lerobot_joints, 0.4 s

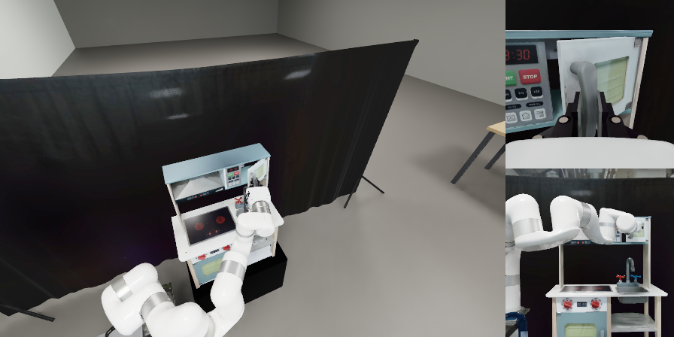R joints 112 -74 -83 59 24 21 -97, 555 229 323, 26 97 0, 97 -26 0, 15. Camera 233 -501 1063, 30 71 -64, 92 -40 0
{"j1.pos": 112.4, "j2.pos": -73.8, "j3.pos": -82.9, "j4.pos": 58.8, "j5.pos": 23.9, "j6.pos": 21.2, "j7.pos": -96.9, "grip.pos": 17}

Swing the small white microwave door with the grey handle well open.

{"j1.pos": 118.7, "j2.pos": -73.5, "j3.pos": -88.8, "j4.pos": 77.4, "j5.pos": 19.3, "j6.pos": 40.0, "j7.pos": -93.9, "grip.pos": 11}
